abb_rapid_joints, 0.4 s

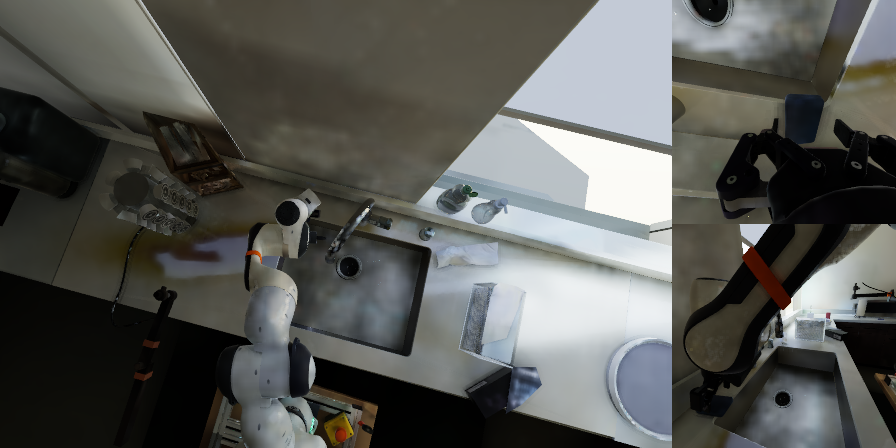R joints 19 38 -6 -99 4 151 0, 706 176 47, 23 5 -97, -18 98 1, 82. Camera 449 -28 1356, 19 5 -98, 27 -96 0
MoveAbsJ [19.2,38.1,-5.8,-99.3,3.7,151.1,0.4], vmax, fine, tool0;
g_MoveTo 82.0;

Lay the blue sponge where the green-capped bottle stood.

MoveAbsJ [19.3,36.7,-5.9,-101.0,2.8,150.9,0.8], vmax, fine, tool0;
g_MoveTo 81.6;
